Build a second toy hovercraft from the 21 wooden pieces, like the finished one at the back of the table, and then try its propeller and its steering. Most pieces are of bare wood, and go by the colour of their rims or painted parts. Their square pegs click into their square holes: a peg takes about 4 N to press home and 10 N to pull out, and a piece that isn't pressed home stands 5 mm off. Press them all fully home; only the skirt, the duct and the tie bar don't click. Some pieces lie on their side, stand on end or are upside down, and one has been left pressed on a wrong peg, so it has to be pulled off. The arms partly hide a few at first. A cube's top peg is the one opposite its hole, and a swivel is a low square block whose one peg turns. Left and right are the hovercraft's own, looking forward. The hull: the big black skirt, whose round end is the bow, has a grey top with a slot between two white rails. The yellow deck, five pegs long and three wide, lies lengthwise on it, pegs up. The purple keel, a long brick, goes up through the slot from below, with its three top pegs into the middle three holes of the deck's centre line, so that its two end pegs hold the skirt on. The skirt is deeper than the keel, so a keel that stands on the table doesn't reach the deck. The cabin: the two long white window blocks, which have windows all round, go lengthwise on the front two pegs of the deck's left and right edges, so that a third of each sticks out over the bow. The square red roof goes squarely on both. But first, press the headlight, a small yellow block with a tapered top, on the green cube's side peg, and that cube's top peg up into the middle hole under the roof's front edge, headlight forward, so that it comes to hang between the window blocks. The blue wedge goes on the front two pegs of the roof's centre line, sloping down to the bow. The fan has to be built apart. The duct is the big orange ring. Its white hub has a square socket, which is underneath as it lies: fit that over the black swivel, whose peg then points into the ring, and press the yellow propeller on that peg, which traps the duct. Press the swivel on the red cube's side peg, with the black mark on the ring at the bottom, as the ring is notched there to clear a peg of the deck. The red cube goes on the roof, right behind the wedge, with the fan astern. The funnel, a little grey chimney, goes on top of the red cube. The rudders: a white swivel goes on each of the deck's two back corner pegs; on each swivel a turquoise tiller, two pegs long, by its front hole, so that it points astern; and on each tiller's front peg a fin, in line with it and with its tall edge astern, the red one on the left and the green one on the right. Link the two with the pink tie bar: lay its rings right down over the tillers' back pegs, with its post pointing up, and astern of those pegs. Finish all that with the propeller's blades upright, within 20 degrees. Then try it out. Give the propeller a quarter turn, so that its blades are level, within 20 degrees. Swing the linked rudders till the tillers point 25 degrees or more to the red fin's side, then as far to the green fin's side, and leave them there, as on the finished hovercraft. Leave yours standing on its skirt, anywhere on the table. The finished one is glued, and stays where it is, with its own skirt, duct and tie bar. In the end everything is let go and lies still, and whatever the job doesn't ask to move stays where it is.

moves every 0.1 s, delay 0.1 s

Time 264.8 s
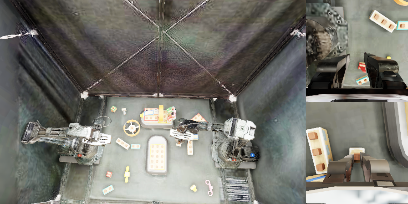C564 R544792316495596474403501523012 L423759305501600499400501503026

R477456484501496502490
R472470479501495502490
R470480477501495501490
R470488474500495501490
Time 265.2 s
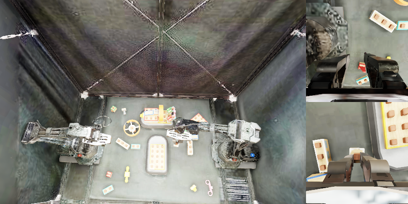C564 R536780309495597474402500518012 L423759305501600499400501503026

R470493472500496501490
R471495471500496501490
R472495469500496501490
R473495467500495501490
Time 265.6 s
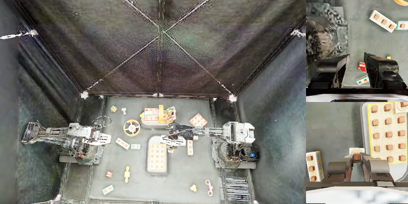C564 R527778299496596474401499513012 L423759305501600499400501503026

R474495467500496501490
R476495466500496501490
R480496468500496501490
R483497471500496501490
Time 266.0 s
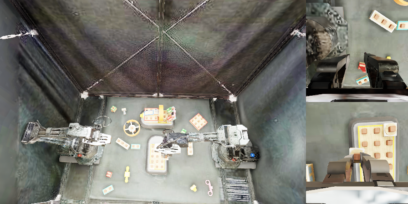C564 R519778288497596474400499509012 L423759305501600499400501503026

R486496476
R491497485
R494502490
R496506493
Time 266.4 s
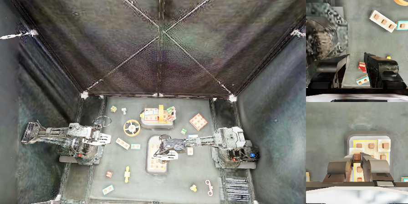C564 R516778281497596473400499506012 L423759305501600499400501503026

R496507492500499501490
R497506493
R498506494
R497505494
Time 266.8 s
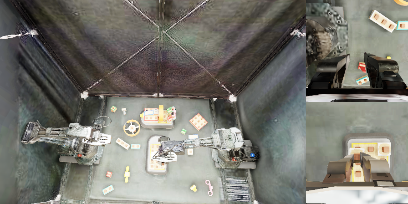C564 R515781279497596474400499506012 L423759305501600499400501503026

R498505494
R499502495
R499499496
R500499496
